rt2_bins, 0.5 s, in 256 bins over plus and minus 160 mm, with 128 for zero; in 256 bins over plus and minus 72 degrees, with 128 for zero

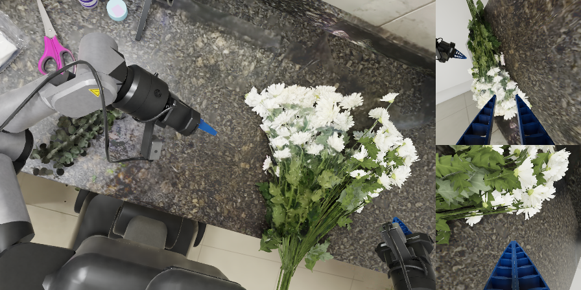R 292 -567 111, 62 -16 -77, 64 -46 61, 0. L 352 -13 120, -9 -84 -53, 23 50 -84, 29. Camera 295 100 856, 4 -19 -98, 33 -92 20

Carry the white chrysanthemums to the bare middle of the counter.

0 133 126 118 123 129 132 255 127 46 116 144 93 84 184
